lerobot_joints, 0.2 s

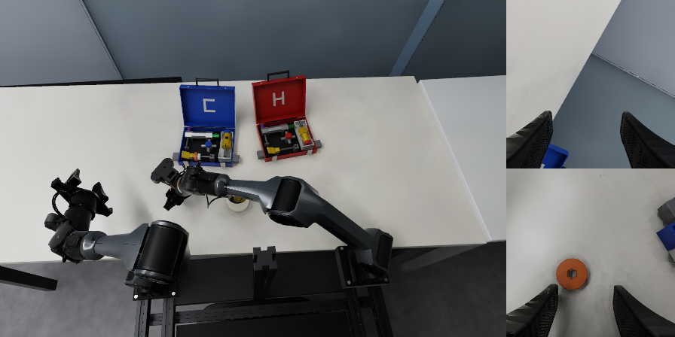R joints 67 142 -116 -10 41 17, 256 239 26, 29 36 -88, 80 -59 2, 50. L joints 80 58 -22 -80 55 -5, 226 458 175, 90 27 -35, 19 48 86, 60. Camera -153 26 922, 47 -3 -88, -5 -100 0
{"right_j1.pos": 66.6, "right_j2.pos": 141.6, "right_j3.pos": -115.7, "right_j4.pos": -9.9, "right_j5.pos": 40.7, "right_j6.pos": 17.3, "right_grip.pos": 50, "left_j1.pos": 79.9, "left_j2.pos": 57.9, "left_j3.pos": -22.4, "left_j4.pos": -79.8, "left_j5.pos": 54.7, "left_j6.pos": -5.3, "left_grip.pos": 61}

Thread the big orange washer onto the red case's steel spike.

{"right_j1.pos": 67.4, "right_j2.pos": 140.4, "right_j3.pos": -117.0, "right_j4.pos": -8.6, "right_j5.pos": 40.8, "right_j6.pos": 16.7, "right_grip.pos": 50, "left_j1.pos": 79.8, "left_j2.pos": 58.5, "left_j3.pos": -22.9, "left_j4.pos": -79.8, "left_j5.pos": 54.5, "left_j6.pos": -5.6, "left_grip.pos": 60}
